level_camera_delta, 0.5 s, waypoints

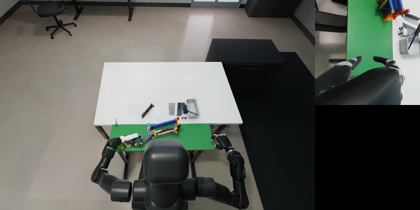R 397 1078 419, -44 82 36, -2 -41 91, 23, tips 2 91 166, 2 134 185, -10 96 122, -27 101 119, -48 106 117. L -116 1177 430, 71 56 -42, 54 -5 84, 13, tips -4 107 162, -3 142 170, 7 110 114, 24 113 115, 42 111 114. Camera 1249, 1 83 56, 100 -1 0

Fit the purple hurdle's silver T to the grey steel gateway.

R500500500500500500504i500500500 L492500507481500480487t500500500i500500500
